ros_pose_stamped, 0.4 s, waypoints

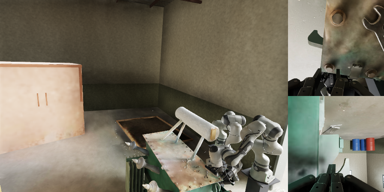R 447 209 -57, 94 28 -21, -28 96 1, 3. L 457 212 27, -36 -5 -93, 14 -99 0, 32. Camera 1491 1113 1097, -31 -92 -26, -95 32 0
right_pose: {position: {x: 0.4470, y: 0.2094, z: -0.0571}, orientation: {x: -0.109, y: 0.769, z: 0.093, w: 0.623}}
right_gripper: {position: 0.0028}
left_pose: {position: {x: 0.4573, y: 0.2120, z: 0.0268}, orientation: {x: 0.980, y: 0.067, z: -0.186, w: 0.014}}
left_gripper: {position: 0.0325}

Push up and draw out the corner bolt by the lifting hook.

right_pose: {position: {x: 0.4476, y: 0.2095, z: -0.0433}, orientation: {x: -0.112, y: 0.771, z: 0.094, w: 0.620}}
right_gripper: {position: 0.0033}
left_pose: {position: {x: 0.4550, y: 0.2116, z: 0.0209}, orientation: {x: 0.980, y: 0.066, z: -0.186, w: 0.013}}
left_gripper: {position: 0.0323}
